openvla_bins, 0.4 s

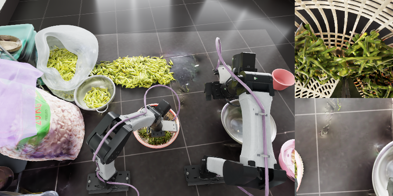R 291 -25 688, -2 7 100, 100 -8 2, 90. L 74 186 891, 28 51 82, 0 85 -53, 0. Camera 892, -2 -52 -86

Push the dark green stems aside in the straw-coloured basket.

128 128 128 128 128 128 255 112 94 80 128 113 99 0
